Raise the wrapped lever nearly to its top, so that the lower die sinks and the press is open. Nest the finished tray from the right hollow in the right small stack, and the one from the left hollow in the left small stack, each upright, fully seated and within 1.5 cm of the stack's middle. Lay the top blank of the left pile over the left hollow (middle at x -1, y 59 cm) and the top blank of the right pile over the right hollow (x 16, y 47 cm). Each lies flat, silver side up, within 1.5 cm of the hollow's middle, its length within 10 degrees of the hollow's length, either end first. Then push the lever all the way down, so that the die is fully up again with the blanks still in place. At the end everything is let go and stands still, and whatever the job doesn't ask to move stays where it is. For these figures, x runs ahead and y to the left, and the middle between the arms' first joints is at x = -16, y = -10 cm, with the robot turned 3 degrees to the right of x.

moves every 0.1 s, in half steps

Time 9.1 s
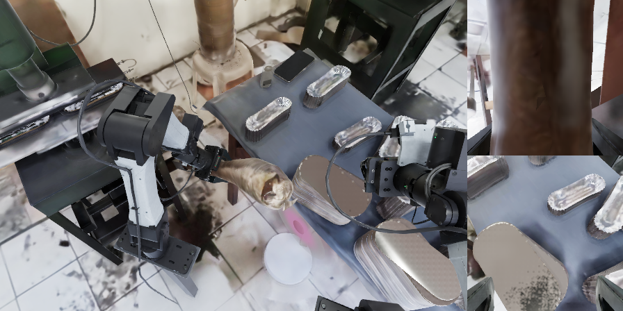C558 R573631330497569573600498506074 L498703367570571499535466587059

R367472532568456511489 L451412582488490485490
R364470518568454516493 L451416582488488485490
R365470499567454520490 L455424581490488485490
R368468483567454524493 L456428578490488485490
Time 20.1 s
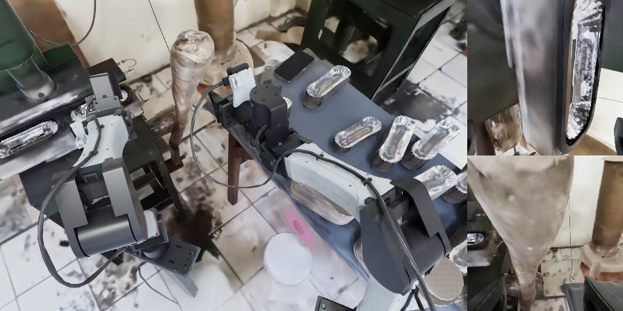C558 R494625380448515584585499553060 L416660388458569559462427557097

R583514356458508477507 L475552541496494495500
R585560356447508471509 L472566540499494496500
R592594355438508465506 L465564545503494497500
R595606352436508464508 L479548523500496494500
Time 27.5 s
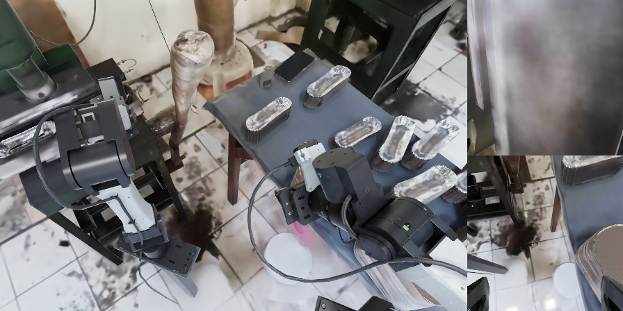C558 R531636321470572563590499544083 L409677401453568557457426552098

L496504495
hold
hold
hold
L495488504504500505500
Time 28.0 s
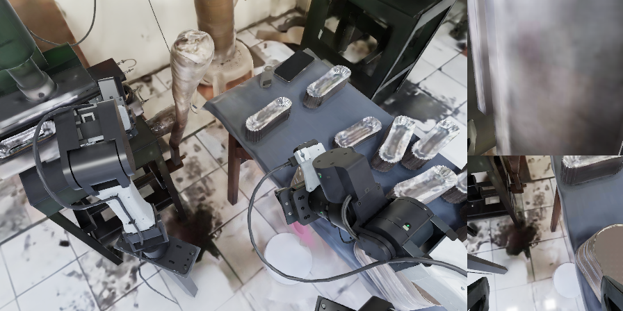C558 R531636321470572563590499544083 L408677401452567556457426552098

L490474508509500507500
L493462505510500509500
L497452499510500509500
L502446495507502508500
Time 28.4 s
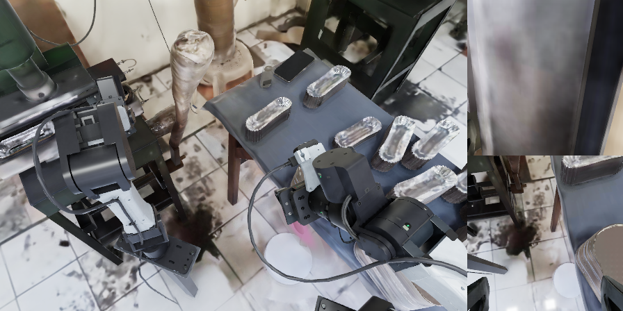C558 R531636321470572563590499544083 L407673401450564558458423548098

L505448492505502507500
L515452482
L520440480501502504500
L521426477503502501500
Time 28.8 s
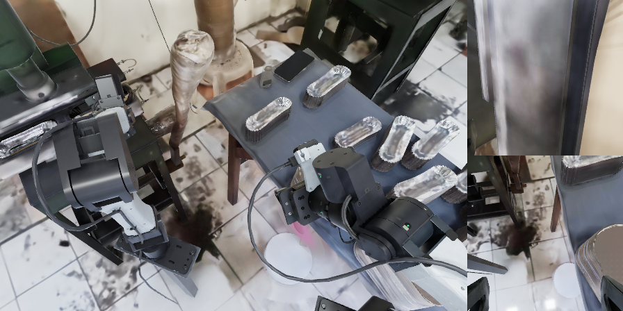C558 R531636321470572563590499544083 L409669396450566556458425551098

L522420479
L511428494504504499482
L501442508501508497482
L495458515496512495472
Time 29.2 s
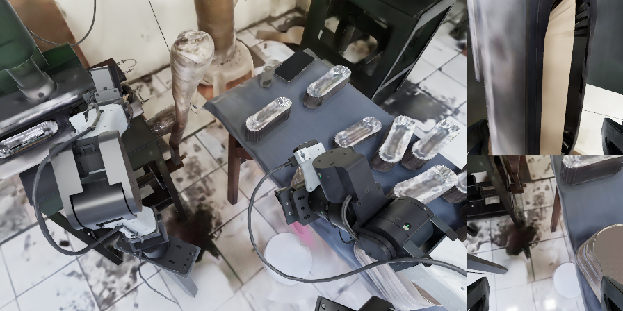C558 R531636321470572563590499544083 L410660394451565558458424550075

L494464517496514495481
L495464521493516494471
L496466523493518494481
L494466524493520494472
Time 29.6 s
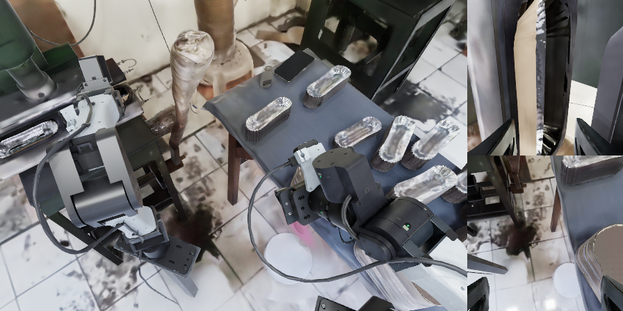C558 R531636321470572563590499544083 L408656396455568557459427554038

L494466524496520495481
L505494509493516492488
L520524490488512492500
L517528494491508493500
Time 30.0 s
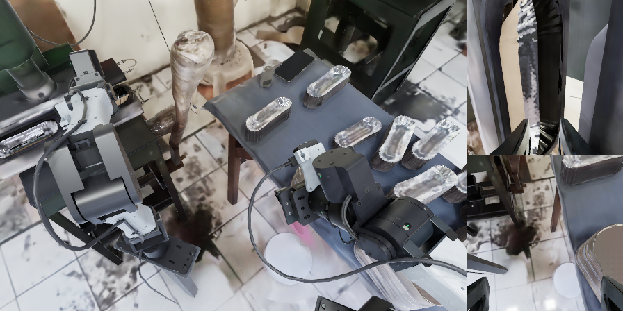C558 R531636321470572563590499544083 L407654396459571558459429558022

L514532497491508493500
L510528505492508495500
L507530508492508495500
L507524506493506494500
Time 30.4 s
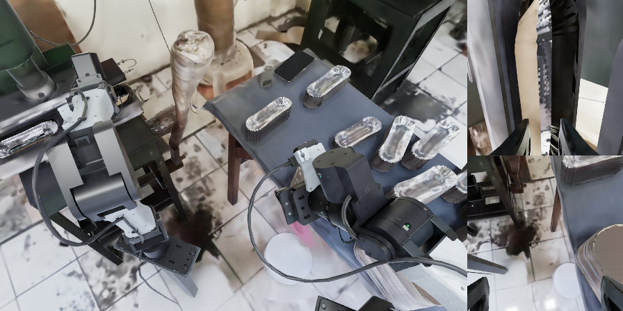C558 R531636321470572563590499544083 L408658396461573556459432560022

L507514506496506495500
L506506504499506496500
L506506504499506496500
L506506504499506498500
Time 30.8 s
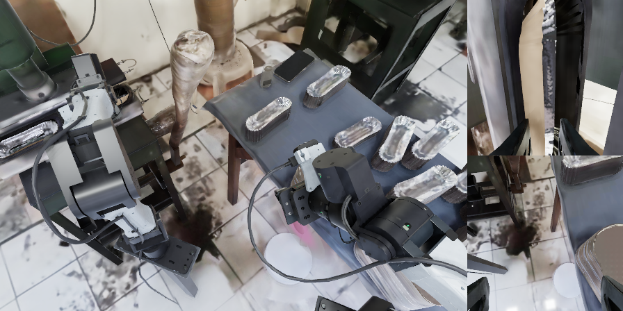C558 R531636321470572563590499544083 L408659396462574555458433561022

L506506504497506499500
L506506504497506499500
L506506504497506499500
L506506504497506499500
L506506504497506499500
L506506504497506497500
L506506504
L506504504
L506502504
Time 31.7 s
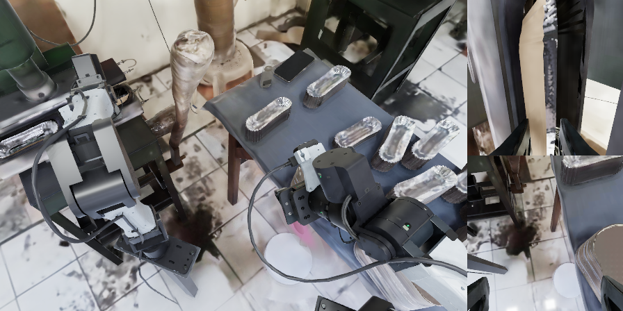C558 R531636321470572563590499544083 L408659396462574555459433562022

L503502503
L503502503
L503502503
L505502502
L503502503
L503500503
hold
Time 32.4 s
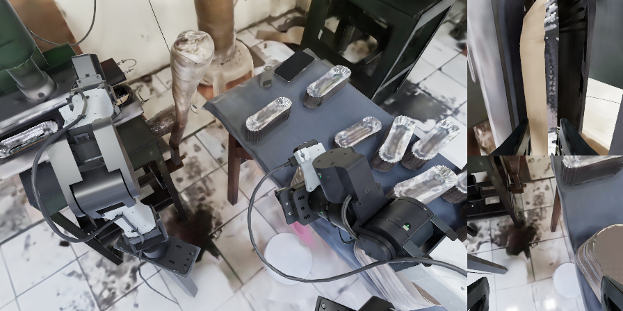C558 R531636321470572563590499544083 L408660396463575555459433562022

hold
hold
hold
hold
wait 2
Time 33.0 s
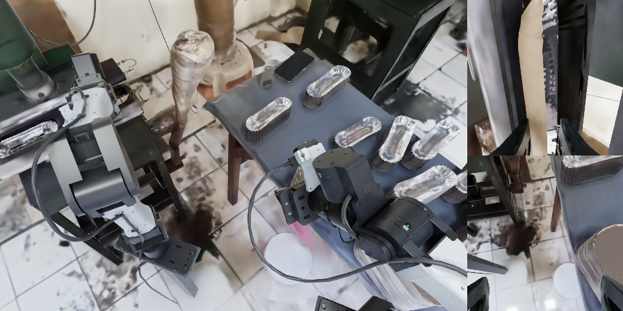C558 R531636321470572563590499544083 L409660397464575555459434563022

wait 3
L497502503
L495502508
L495506508503498501493
L495506508505500502493
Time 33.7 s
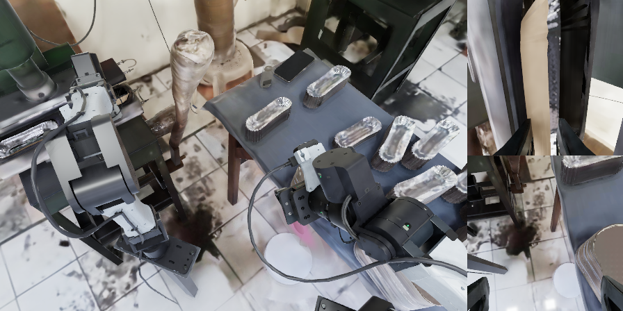C558 R531636321470572563590499544083 L408660397464576554459435564019

L496506508508500504492
L496512506508500504500
L497518503506500504495
L499518503506500504500
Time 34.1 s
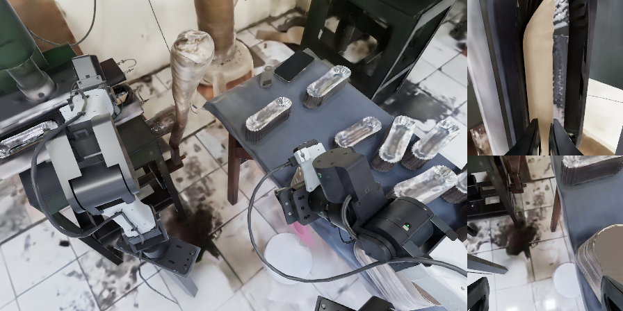C558 R531636321470572563590499544083 L408661398463574557460432562008

L498516505506500504500
L498516505506498504500
L497514503506498504500
L498512501
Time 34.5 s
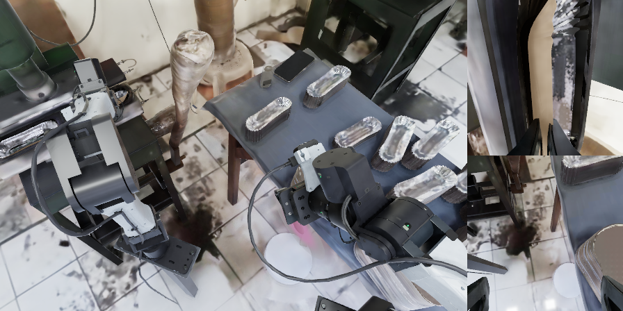C558 R531636321470572563590499544083 L408663399463572558460431560008

L498508501
L498506501
L499506498
L500506496
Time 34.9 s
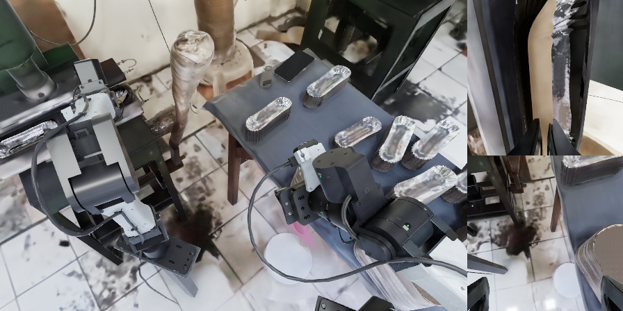C558 R531636321470572563590499544083 L407662399462571559461430560008

L502506495499498503492
L502506493499498503492
L500502496
L500500496
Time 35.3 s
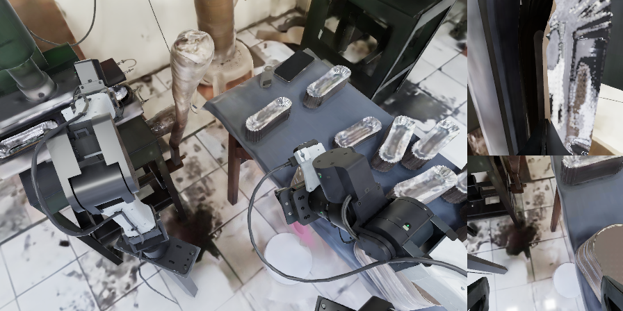C558 R531636321470572563590499544083 L408663399463572559460431560000

L500500496
L502500495
L508488486498498501500
L511476479
L517462472496498500500
